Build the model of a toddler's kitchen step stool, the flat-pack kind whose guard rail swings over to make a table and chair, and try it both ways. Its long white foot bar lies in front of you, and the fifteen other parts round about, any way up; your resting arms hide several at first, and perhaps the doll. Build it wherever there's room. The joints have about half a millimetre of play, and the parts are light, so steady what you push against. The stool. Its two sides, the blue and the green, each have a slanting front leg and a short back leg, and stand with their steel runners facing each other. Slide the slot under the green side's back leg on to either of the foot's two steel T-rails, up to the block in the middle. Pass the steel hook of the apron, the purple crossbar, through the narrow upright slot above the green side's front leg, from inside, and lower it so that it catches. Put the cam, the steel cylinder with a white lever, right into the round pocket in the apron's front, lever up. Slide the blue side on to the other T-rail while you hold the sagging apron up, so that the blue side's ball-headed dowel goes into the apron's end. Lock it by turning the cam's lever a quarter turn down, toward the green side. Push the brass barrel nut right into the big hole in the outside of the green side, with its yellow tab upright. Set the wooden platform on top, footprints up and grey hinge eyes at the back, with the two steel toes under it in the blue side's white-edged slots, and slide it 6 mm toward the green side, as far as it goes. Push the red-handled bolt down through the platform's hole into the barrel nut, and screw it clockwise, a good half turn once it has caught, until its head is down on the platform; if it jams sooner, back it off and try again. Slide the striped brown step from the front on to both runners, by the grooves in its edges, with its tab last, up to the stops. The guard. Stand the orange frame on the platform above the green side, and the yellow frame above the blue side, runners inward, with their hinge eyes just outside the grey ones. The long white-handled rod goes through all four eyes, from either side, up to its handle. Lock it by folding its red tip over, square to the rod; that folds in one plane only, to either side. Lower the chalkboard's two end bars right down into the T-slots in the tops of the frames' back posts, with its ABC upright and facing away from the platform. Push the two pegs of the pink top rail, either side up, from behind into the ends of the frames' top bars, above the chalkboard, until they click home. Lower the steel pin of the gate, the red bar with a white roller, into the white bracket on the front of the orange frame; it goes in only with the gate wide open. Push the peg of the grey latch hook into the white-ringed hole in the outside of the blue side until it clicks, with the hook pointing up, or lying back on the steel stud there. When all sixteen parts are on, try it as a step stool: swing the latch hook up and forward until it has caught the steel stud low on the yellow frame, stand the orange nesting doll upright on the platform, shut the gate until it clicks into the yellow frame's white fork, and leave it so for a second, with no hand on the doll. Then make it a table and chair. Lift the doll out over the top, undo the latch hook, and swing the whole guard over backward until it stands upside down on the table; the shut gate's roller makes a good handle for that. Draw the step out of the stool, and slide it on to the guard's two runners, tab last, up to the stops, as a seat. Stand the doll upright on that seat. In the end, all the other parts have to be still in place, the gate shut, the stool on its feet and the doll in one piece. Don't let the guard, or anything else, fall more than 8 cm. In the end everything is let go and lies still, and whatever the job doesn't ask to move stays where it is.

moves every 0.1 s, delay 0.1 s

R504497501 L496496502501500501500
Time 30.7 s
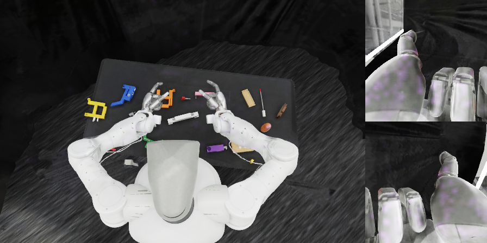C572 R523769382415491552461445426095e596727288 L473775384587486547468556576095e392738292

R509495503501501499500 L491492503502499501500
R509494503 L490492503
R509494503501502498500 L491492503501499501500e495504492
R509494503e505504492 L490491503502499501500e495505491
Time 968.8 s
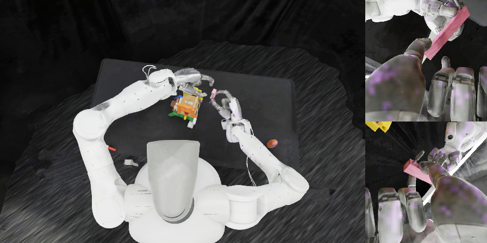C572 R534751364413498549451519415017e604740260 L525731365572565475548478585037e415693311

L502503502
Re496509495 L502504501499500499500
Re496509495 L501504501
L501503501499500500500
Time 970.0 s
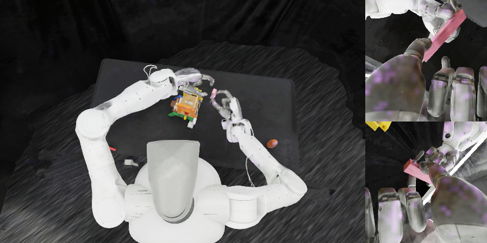C572 R534751364413498549451519415017e603743259 L525733366572564474548480585037e417695312

L506504498501501500500
L506506499
L505507499
L504507499
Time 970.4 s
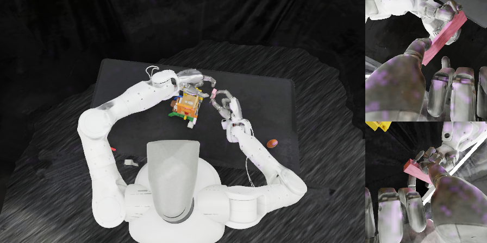C572 R534751364413498549451519415017e603743259 L527735365572564474549479585038e418696312

L503506499
L503506499
L503505499
L503505500
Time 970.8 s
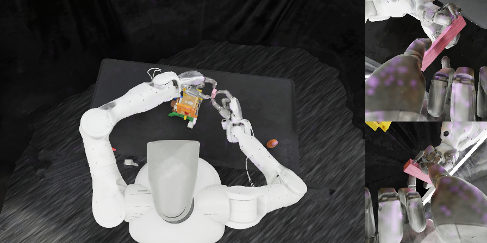C572 R534751364413498549451519415017e603743259 L529737365572564474549479585038e419697313

L502503500
L501503500
L501503500
L502503500
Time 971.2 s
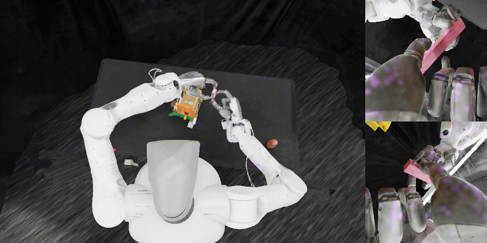C572 R534751364413498549451519415017e603743259 L530739364572564474549479585038e420698313

L502503500
L502503500e499507501
L502503500e499507501
L501504500
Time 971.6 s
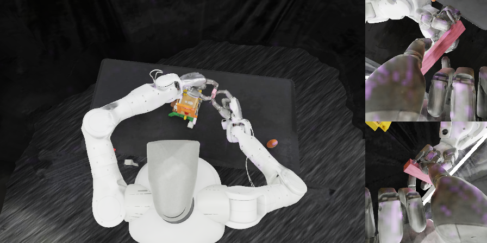C572 R534751364413498549451519415017e603743259 L530740364572564474549479585038e420699314

L501502500
L502501500500500501494
L503500500500500501494
L503500499500500500490
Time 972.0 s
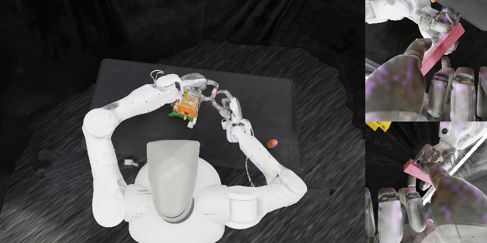C572 R534751364413498549451519415017e603743259 L531741364572565474549480585036e421700314

L503500499500500500493
L502500500501500500494
L501499500
L501499500500500500476
